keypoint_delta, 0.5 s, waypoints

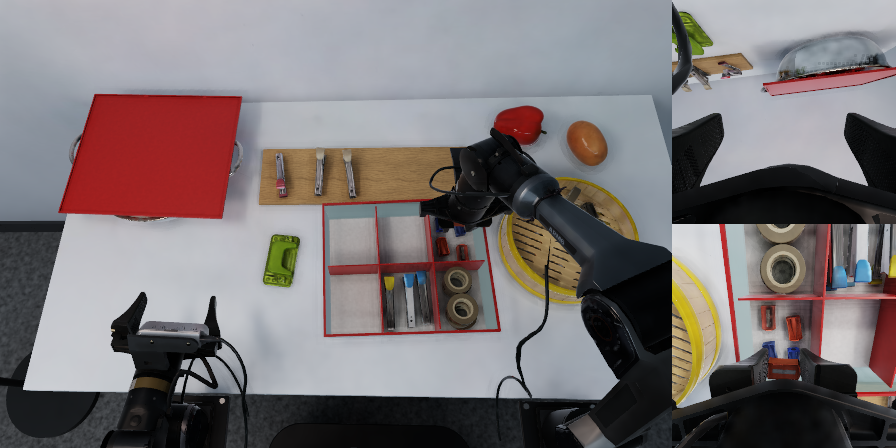R 166 771 316, -2 100 1, -100 -2 -1, 32. L -282 709 168, -1 37 93, -99 -12 4, 100. Camera 854, -5 92 38, 100 5 0

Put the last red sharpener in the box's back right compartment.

R503550496497500498506501498
